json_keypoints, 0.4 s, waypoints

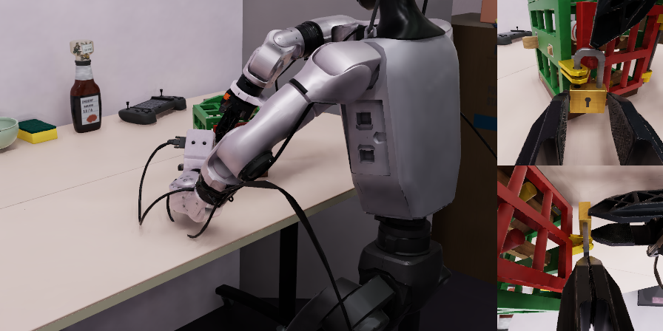R 304 107 104, 43 25 -87, -49 87 1, 0. L 304 122 53, 51 -86 0, -86 -51 1, 30. Camera -585 954 466, 66 -68 -32, -72 -69 0
{"right": {"points": [251.9, 77.1, 207.6, 308.5, 98.4, 103.4, 298.7, 115.9, 103.6]}, "left": {"points": [242.4, 225.2, 52.7, 282.7, 109.5, 53.1, 325.3, 134.9, 52.7]}}

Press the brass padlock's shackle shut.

{"right": {"points": [251.5, 77.0, 197.5, 307.9, 97.5, 93.1, 298.1, 115.0, 93.1]}, "left": {"points": [241.4, 224.2, 60.6, 294.4, 116.1, 61.6, 311.6, 126.4, 61.6]}}
